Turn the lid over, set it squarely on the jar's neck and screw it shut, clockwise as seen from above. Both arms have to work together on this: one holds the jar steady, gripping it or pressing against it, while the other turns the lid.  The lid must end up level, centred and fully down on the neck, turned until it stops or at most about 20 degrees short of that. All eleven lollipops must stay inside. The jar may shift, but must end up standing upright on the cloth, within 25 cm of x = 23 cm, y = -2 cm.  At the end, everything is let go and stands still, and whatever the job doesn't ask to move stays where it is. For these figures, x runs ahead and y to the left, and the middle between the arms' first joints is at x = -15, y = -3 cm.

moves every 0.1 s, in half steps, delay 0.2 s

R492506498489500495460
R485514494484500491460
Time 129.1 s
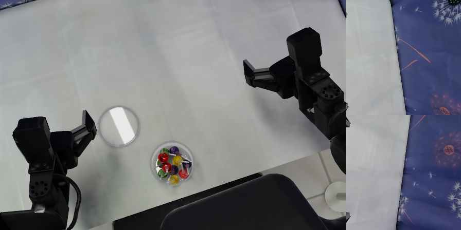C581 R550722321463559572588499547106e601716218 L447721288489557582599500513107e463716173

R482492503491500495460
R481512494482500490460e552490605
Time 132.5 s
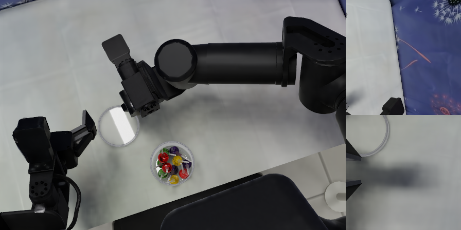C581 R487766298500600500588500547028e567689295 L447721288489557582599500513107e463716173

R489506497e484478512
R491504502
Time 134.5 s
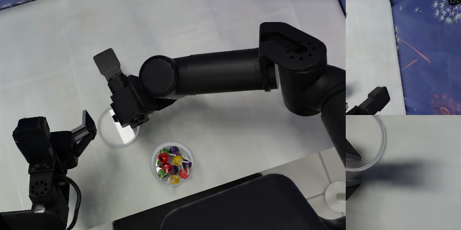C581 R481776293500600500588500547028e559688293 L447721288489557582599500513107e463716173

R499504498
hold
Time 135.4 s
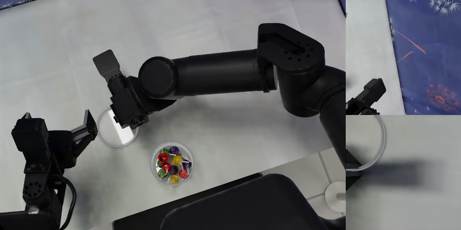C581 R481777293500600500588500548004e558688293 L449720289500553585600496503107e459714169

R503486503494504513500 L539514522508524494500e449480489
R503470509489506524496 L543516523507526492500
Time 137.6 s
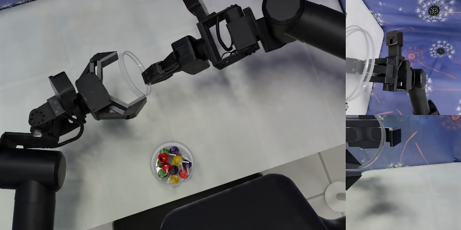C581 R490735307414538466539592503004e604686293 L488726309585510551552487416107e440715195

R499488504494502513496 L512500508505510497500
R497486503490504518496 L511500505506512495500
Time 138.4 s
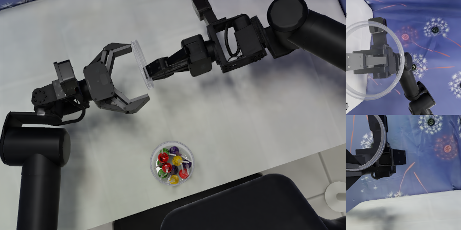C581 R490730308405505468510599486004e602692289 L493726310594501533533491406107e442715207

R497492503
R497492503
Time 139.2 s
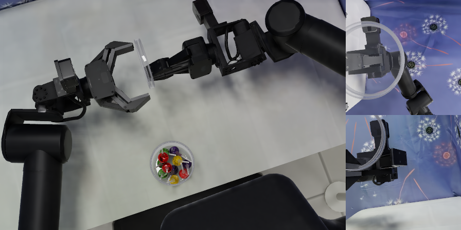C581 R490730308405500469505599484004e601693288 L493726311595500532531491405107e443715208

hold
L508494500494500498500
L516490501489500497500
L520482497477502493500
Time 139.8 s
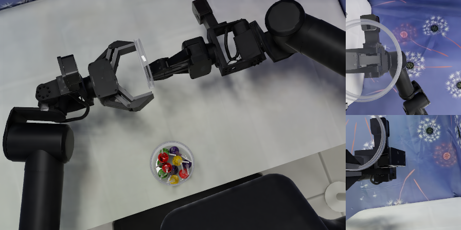C581 R490730308405500469505599484004e601693288 L496725311595500532531483406107e443715208

L499476502464500487500
L496476505464500487500
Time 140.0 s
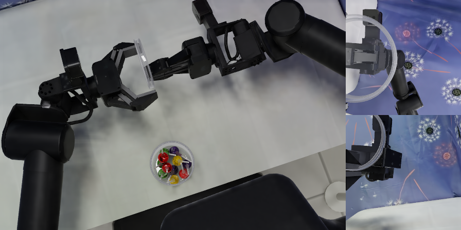C581 R490730308405500469505599484004e601693288 L498723310595500531530470409107e442715208

L495476509466500490500
L495478511473500492500
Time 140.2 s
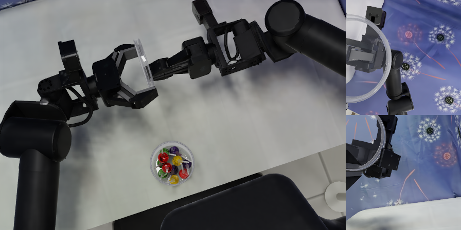C581 R490730308405500469505599484004e601693288 L498721310595500531528455415107e441714209

L494482515479500494500
L495488511490500497500
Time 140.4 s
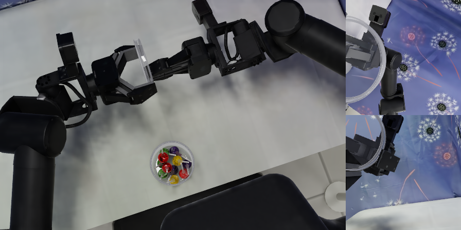C581 R490730308405500469505599484004e601693288 L497719311595500531526444421107e440714210

L496492507
L497498503
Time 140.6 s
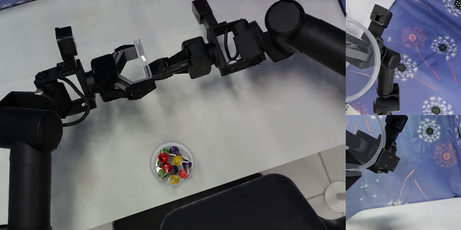C581 R490730308405500469505599484004e601693288 L497718312595500531524438425107e440713212

L497498503
hold
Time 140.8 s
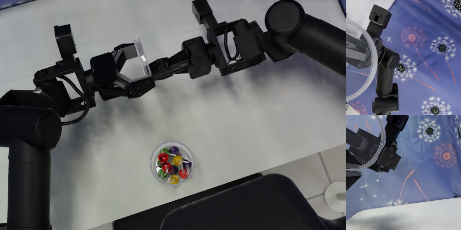C581 R490730308405500469505599484004e601693288 L497717312595500531524438425107e440713213

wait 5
L500500500500500500481
L500500500500500500481
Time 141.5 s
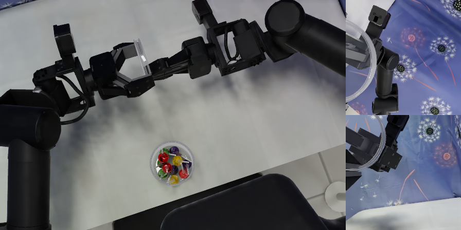C581 R490730308405500469505599484004e601693288 L497717312595500531525438425107e440713213

L500500500500500500485
L500500500500500500485
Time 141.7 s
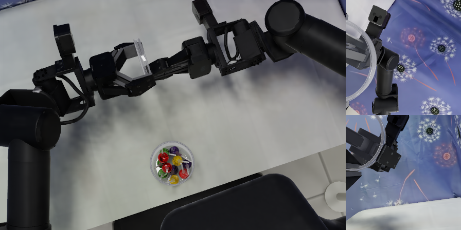C581 R490730308405500469505599484004e601693288 L497717312595500531525438425104e440713213

L500500500501500498485
hold
hold
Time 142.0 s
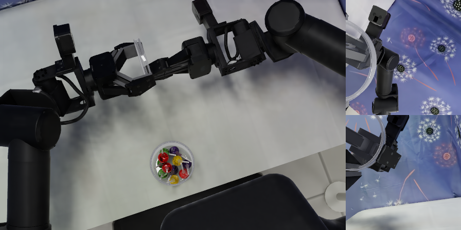C581 R490730308405500469505599484004e601693288 L497717312595500531525438425104e440713213

hold
hold
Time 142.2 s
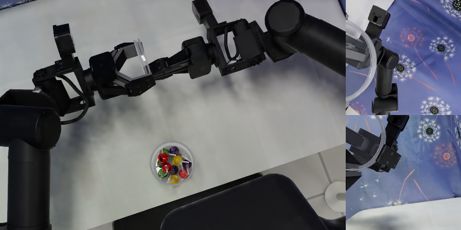C581 R490730308405500469505599484004e601693288 L497717312595500531524438425104e440713213

R500500500500498500540
R500500500500498500540
R511500505504500501540 L495500496497498503490
R523500507508500502540 L489502495496496505490
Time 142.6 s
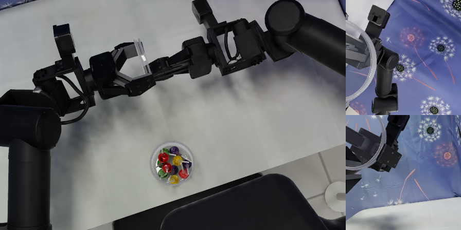C581 R490730308405500469505599484021e601693289 L497717312595500531524439425104e440713213

R536504505518498503540 L486502490488492511490
R540508499527496506540 L490504484480488519490
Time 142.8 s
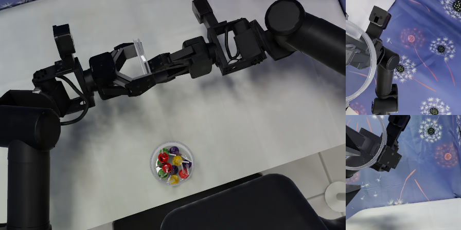C581 R491730308405500468505599486049e601693289 L496717312595501532526438426104e440713212

R541516481529496509535 L496500472479486521490
R540524464529496509522 L501500463479486521490
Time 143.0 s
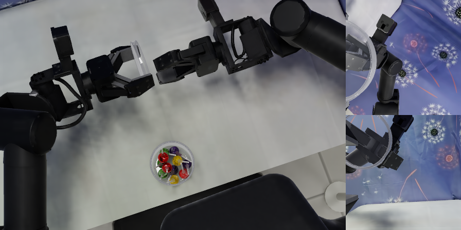C581 R495731308406501467503600494077e604692288 L495718311593508535532435431104e439713211

R536534448527496508510 L505506456480488519490
R531538445527496508500 L508510452482488518490
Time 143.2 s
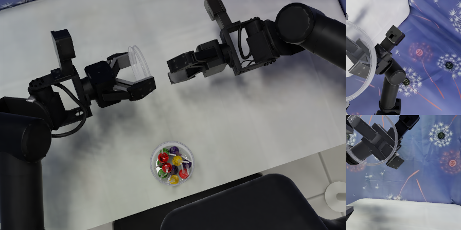C581 R498733306406502466500600505100e608692286 L495719308590519539541433438104e440714208

R521530456517496505500 L507510462488490513490
R519532456517496505500 L510516461486490512490e513508477
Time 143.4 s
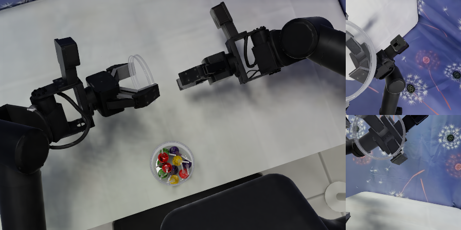C581 R502736301406502465496599516106e612692283 L495720304586528542548431446104e442715206

R519540449525496507500 L510526453480488517490e523510478
R518534455515496505500e516516467 L507522462485492514490
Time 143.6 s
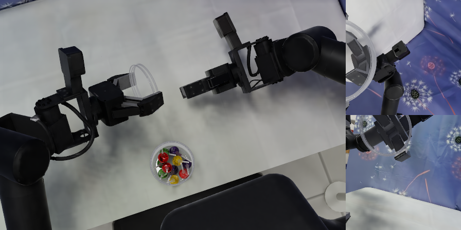C581 R503739297407503464494597523106e615693280 L496721300583534543554431451104e445717204

R515534456517496505500e514516467 L508524465486490512490
R515536456529496509500 L509536455480486519490e505502470
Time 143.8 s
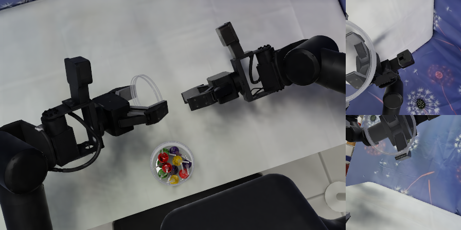C581 R505743292407504463491595532106e617694278 L497724295579543544560432458104e447718202

R519542445529494509500 L512544445475486522490e502500465
R520544447529494507500 L510548447474486524490
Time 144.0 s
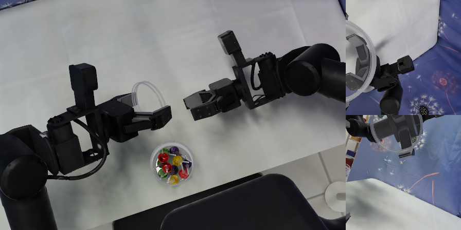C581 R506746288407505462488591540106e618696275 L498726292574549545566433465104e450718200

R517542451529496507500 L514544448475486522490
R518540455529496509500 L514542448475488522490e453480461
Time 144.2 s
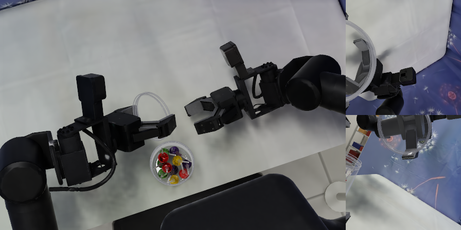C581 R508751283408506461485585550106e620697271 L499730287567559545573437475104e450718197

R516538459529494509500 L514538452475488522490e450478471
R515538465529494507500 L512536452475488522490
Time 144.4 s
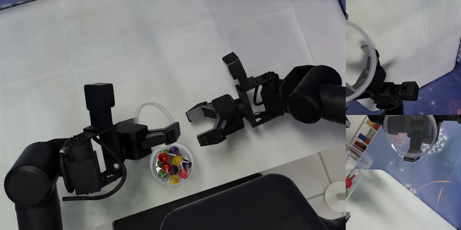C581 R509754279408508461481578560106e621698269 L499735283559568543579441485104e448718193

R510534467531494509500 L515532456475488522490
R509532471531496509500 L514530460475488522490
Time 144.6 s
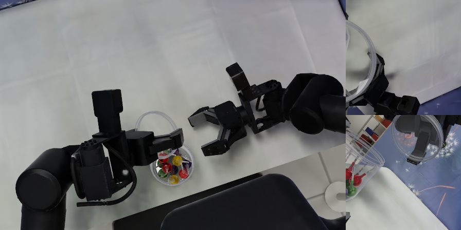C581 R511758275409510460477570568106e621699266 L500738278550577540585447495104e444716191

R507530475529496507500 L515524465477488520490
R508530479529496507500 L513520470477488520490e483494516
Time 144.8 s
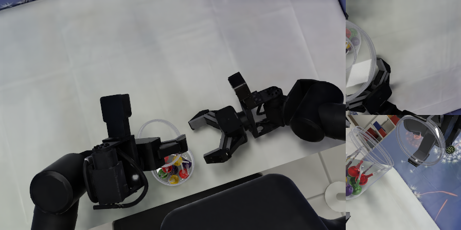C581 R512761272409511460474560576106e621700264 L500742274541584534589455505104e444716190

R505518489515496505500e495514482 L511510483486494511490e463488518
R502518492516496503500e493512481 L505510483488496513490
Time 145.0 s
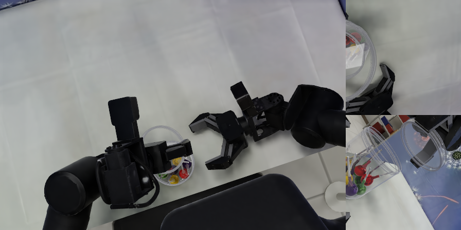C581 R512764270409513460471550582106e621702263 L501744271533590529592462514104e445716190

R501516498524498505500 L501514482484490518490
R503514497517500505500 L505510485488496513490e423458563
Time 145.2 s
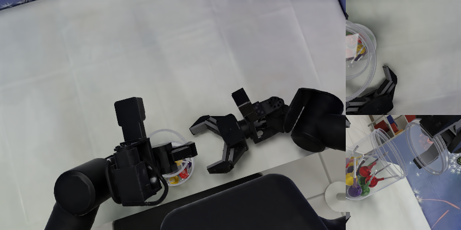C581 R513765269410514459468544584106e620703261 L502746269528593525592467519104e440714193

R502514499517498505500 L502508488488498513490e427446583
R499514502520498504500 L501508490487494515490
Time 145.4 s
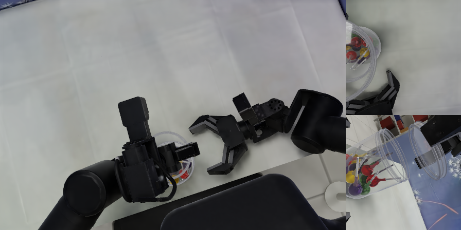C581 R513766268410515459467536587106e619704260 L502747268523595520593473525104e433711199

R499512504518498503500 L497508489489494517490
R501512502523496507500 L500508487484492520490e462422626
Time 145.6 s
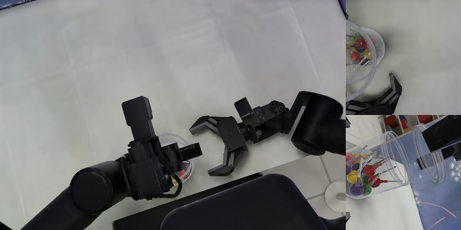C581 R513768268410516460465529589106e619705259 L503748266518597516593478529104e426706207

R501512502529496509500 L495510490480492523490e477408646
R501510504518498503500 L492504500491498516490
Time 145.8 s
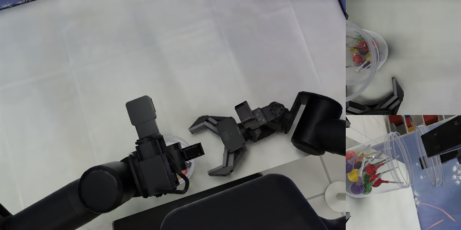C581 R513768268410517460464522591106e618705259 L503749265513599510593485534104e422699218

R501508504516498503500 L491504502494498513490
R499508504525498506500 L497506495490494512490e509468553
